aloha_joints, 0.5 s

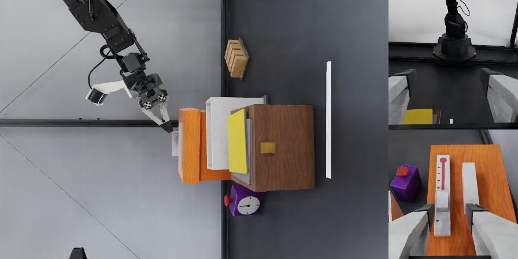R joints -42 16 16 86 29 -105, 291 4 180, 13 87 -47, 99 -14 3, 29. L joints 2 -54 69 -1 -15 -1, 11 168 314, 4 -100 0, -100 -4 3, 61. Camera -297 11 227, 98 1 -17, -17 0 -98
[0.027, -0.935, 1.196, -0.019, -0.264, -0.012, 1.00, -0.741, 0.274, 0.272, 1.509, 0.500, -1.837, 0.48]

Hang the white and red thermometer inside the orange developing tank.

[0.027, -0.935, 1.196, -0.019, -0.264, -0.012, 1.00, -0.729, 0.300, 0.289, 1.520, 0.501, -1.852, 0.46]
